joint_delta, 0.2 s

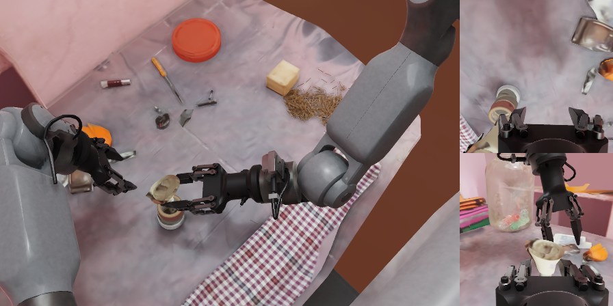R joints 4 51 -103 103 62 32 37, 443 27 127, 67 67 -34, 71 -71 0, 44. L joints 14 -72 14 -58 -155 -5 -85, 543 54 103, -11 -39 -92, 97 -26 0, 72. Camera 116 171 968, 33 -31 -89, -69 -73 0

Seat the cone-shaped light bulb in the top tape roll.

R492504501490498505499456 L500500500500500500500501
